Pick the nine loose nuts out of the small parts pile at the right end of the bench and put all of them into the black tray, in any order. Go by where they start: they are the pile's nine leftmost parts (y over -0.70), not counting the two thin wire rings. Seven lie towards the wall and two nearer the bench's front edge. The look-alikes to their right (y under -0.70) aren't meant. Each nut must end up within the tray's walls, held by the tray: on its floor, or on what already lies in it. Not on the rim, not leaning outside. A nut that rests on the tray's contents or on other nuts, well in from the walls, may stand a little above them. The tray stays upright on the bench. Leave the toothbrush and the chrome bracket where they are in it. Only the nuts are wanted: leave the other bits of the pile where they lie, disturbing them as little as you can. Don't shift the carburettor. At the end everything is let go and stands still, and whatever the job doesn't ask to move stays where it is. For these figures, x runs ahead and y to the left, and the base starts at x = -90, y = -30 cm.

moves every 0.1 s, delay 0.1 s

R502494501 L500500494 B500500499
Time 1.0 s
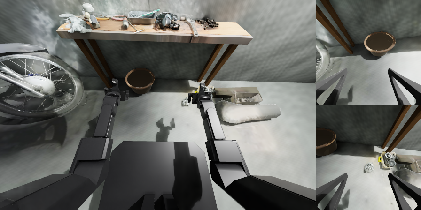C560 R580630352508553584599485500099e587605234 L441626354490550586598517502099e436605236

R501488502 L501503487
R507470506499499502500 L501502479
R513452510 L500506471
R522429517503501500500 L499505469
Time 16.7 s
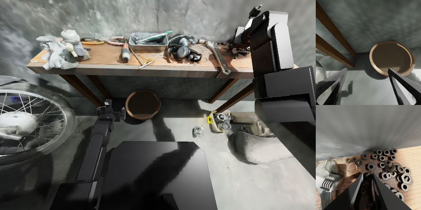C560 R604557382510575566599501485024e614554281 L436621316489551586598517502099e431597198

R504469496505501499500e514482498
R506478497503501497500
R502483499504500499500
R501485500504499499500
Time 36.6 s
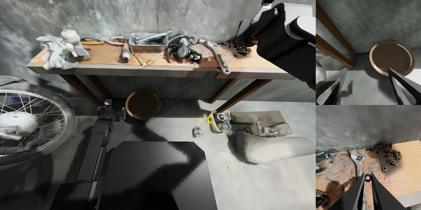C560 R583545361514561578598501482016e628524275 L434625317490551586598517501099e428601199

R432494521494493499490
R432498520494494499490e452494546
R431500520493494499490e448495543
R432504519492495500490
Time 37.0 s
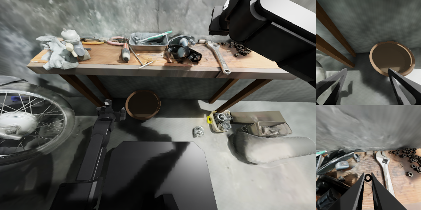C560 R560541367507566574600500491016e614520291 L434625317490551586598517501099e428601199

R433502520492495500490
R433503519492495500490
R433504519492496499490
R432505518491496499490e436482523
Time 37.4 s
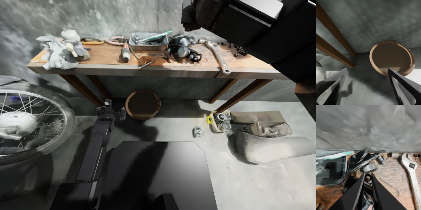C560 R530542375499575566600501500016e591516306 L434625317490551586598517501099e428601199

R433503518491496499490e434480519
R444506519494497498490
R452516517494499499490
R471534514495501499490
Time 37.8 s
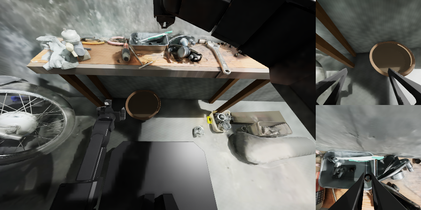C560 R505543381495582557600500508016e569512313 L434625317490551586598517501099e428601199

R483547512497501500490
R493555506496501500490
R497552502495502499490
R493533500
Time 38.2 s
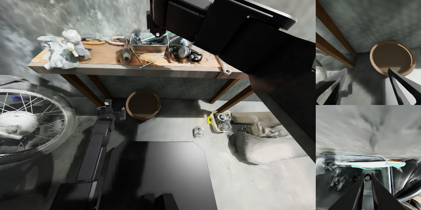C560 R500555386496583556600500507016e561518314 L434625317490551586598517501099e428601199

R492523499
R494518498
R496516497
R495512497499499500514
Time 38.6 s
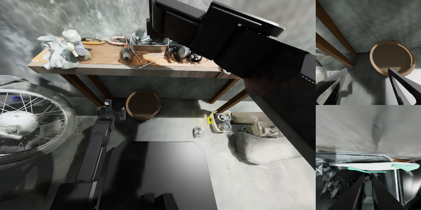C560 R500560386496583556600500507016e559521314 L434625317490551586598517501099e428601199

R495512497499499500511
R495512496498500500509
R496513496
R495509497
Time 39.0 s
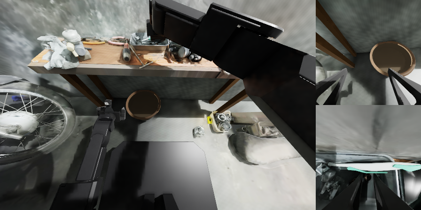C560 R499561386496583555600500507026e559522314 L434625317490551586598517501099e428601199

R497504499
hold
hold
hold
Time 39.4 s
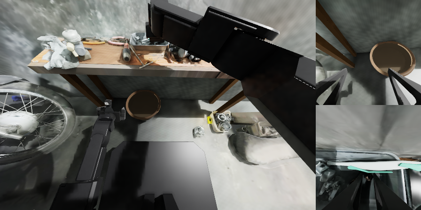C560 R498563386496584555600500508026e558523314 L434625317490551586598517501099e428601199

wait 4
R500495499
R500489499
R500471499
R500453499
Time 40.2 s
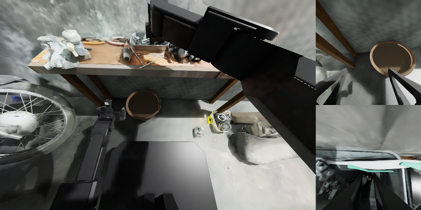C560 R499563385496585553600500507026e559522314 L434625317490551586598517501099e428601199

R516439497506499500514
R533440491507499500514
R557465486506501500508
R570482485508502500500
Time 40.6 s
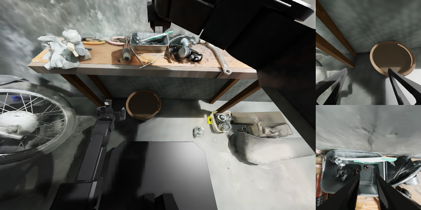C560 R505546381495583556600501507038e567513313 L434625317490551586598517501099e428601199

R568493479507500500500
R564499476506500500500
R562502476505500500500e563504471
R564499476506500500500e563503466
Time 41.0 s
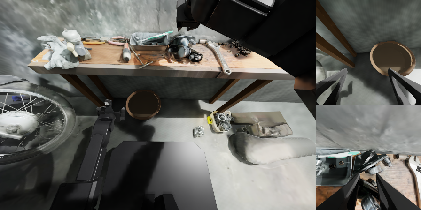C560 R532543375498578563600500504038e593514305 L434625317490551586598517501099e428601199

R566498475505501500500
R566502475504501500500
R564503477503501501500
R566502477
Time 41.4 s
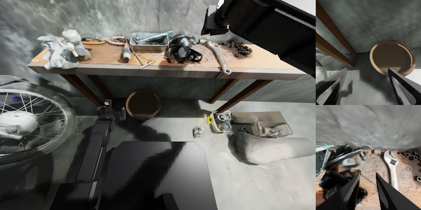C560 R557543368499573569600500502038e615516290 L434625317490551586598517501099e428601199

R567503478501502501500
R569503478
R565505479
R565504480500503500500e529505448
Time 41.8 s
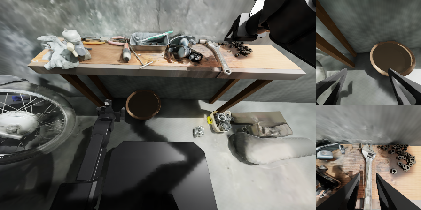C560 R582545360499572570600500501038e631519271 L434625317490551586598517501099e428601199

R555508487500504500500e520506460
R547514495500504500500
R531521505
R522526511
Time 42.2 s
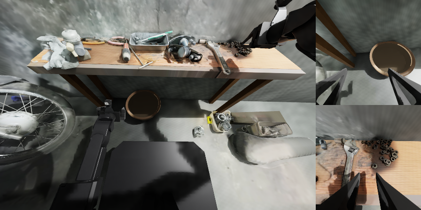C560 R600549357500571570600500500038e638521258 L434625318490551586598517501099e428601199

R512521510
R505515507
R498507503
R498505500
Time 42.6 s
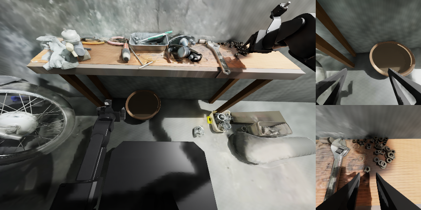C560 R605555360502571571600500497038e638522258 L434625317490551586598517501099e428601199

R499503499
R499502499
R499502499
R499502499
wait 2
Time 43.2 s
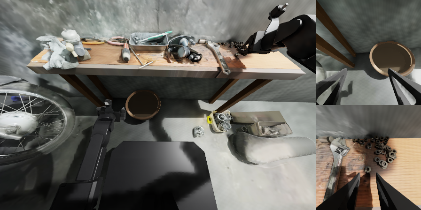C560 R605556361502571570600500498038e637523258 L434625317490551586598517501099e428601199

hold
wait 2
R500504503
R500509506
R500517510
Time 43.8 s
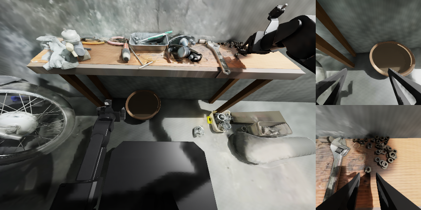C560 R604556361502571570600500498038e637523259 L434625317490551586598517501099e428601199

R500523511
R501520509
R502515507
R503506505
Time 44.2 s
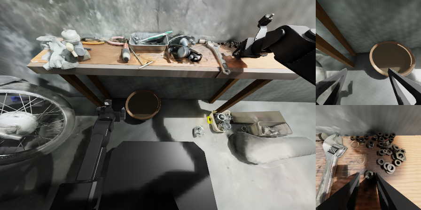C560 R604563364501572570600501498038e636525262 L434625317490551586598517501099e428601199

R502503502
R502502501
R502502501
R502502501
R502502501
R501502500500500500471
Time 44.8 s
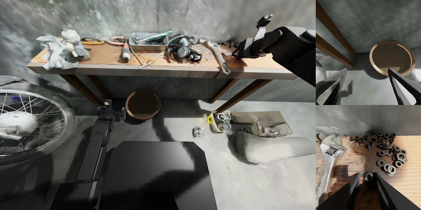C560 R604564366501571570600501498038e635526262 L434625317490551586598517501099e428601199

R501502500500500500471
R499502499499500500483
R499502499499500500492
R498501499499499500492
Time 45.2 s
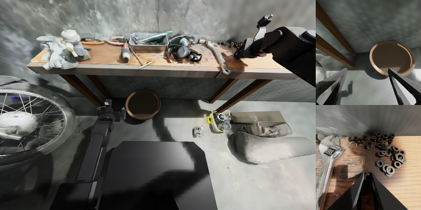C560 R605564366502571570600500497018e635526262 L434625317490551586598517501099e428601199

R498502499500499500492
R499497499
R499493499
R500482498
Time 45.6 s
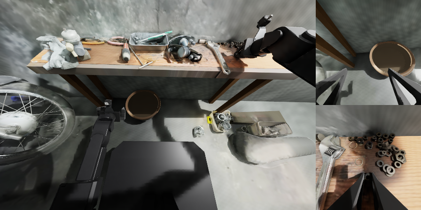C560 R605564366501571570600501498018e635526262 L434625317490551586598517501099e428601199

R500472497
R500464496
R501458496504500500490
R505464496504501500490
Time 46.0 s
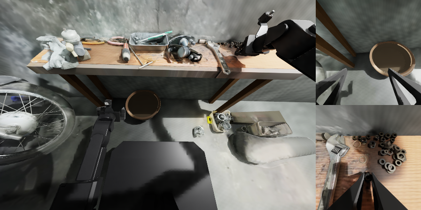C560 R602560364500574567600501499018e635525262 L434625317490551586598517501099e428601199

R506471497505501500490
R505477499504501500490
R504480500504501500490
R505480501504501500490
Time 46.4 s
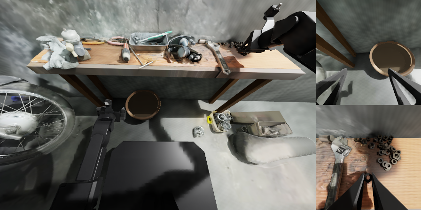C560 R603556362500574567600500499018e636523261 L434625317490551586598517501099e428601199

R504482501504500500490
R505482502504500500490
R506482501504501500490
R504486501503501500490
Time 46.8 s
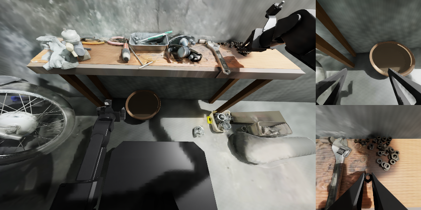C560 R603554362501574568600500498018e636522261 L434625317490551586598517501099e428601199

R501493500
R499497500
R500498500
hold
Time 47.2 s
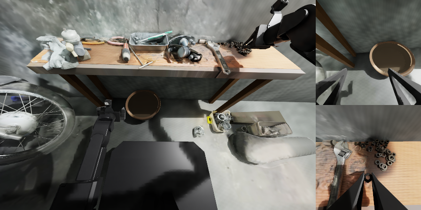C560 R604552362501572569600500498018e637522260 L434625317490551586598517501099e428601199

hold
hold
hold
R494498501
R488497502
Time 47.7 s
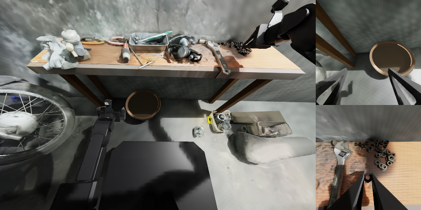C560 R604552362501572569600500498018e636521261 L434625317490551586598517501099e428601199

R470492504499498500490
R453490507498497500490
R431486511499495500490
R423488510498494499490
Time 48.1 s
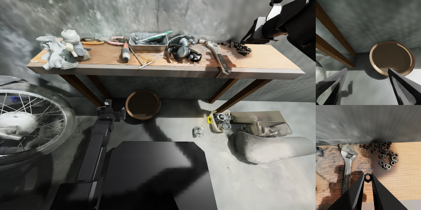C560 R599548363502573568600501495018e635521265 L434625317490551586598517501099e428601199

R419490510496494499490
R422492510495495499490
R423496511495495499490e453493550
R426499512494496499490
